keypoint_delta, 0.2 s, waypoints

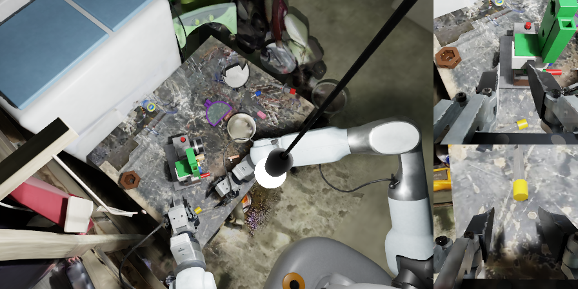R -18 1033 131, -59 69 -43, -60 -1 80, 43. L -118 834 114, -23 62 75, 96 0 30, 27. Camera 1099, 0 94 33, 100 0 0

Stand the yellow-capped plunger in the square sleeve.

R473510496512506498504507504 L500499500505501502496501499
